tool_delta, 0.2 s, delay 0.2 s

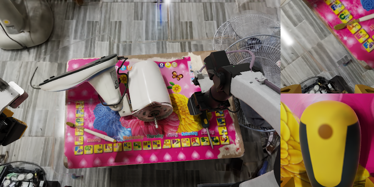R 214 714 195, -11 99 -7, 97 12 20, 56. L -303 506 109, 21 94 26, 80 -1 -60, 40. Camera 739, 0 94 33, 100 0 0

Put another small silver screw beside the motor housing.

R551499440496503471491 L500500500500500500499
